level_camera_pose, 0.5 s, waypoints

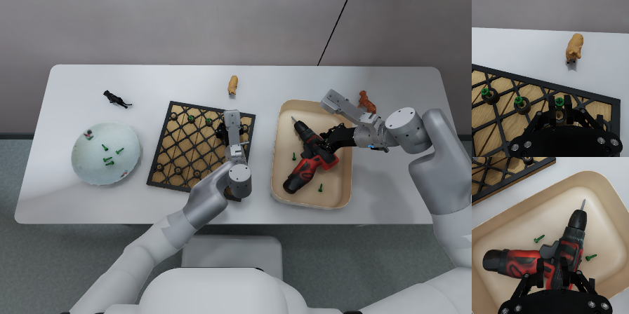R 258 737 302, -41 87 29, 58 0 82, 21. L -19 830 405, -16 39 91, 98 0 17, 11. Camera 909, 1 95 32, 100 -1 0
R564684325459587529558500582021 L495707351484539591598500517011

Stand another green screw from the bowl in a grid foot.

R564684325459587529558500582020 L495711351484539591598500518008
